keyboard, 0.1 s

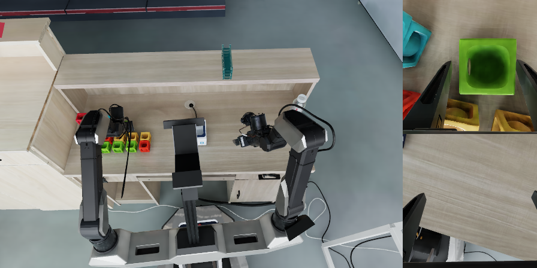R 173 968 536, -23 82 52, 95 6 32, 106. L -417 1080 669, -12 82 56, 98 0 22, 60. Camera 1108, -2 87 50, 100 2 0

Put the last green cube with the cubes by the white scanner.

L> x31
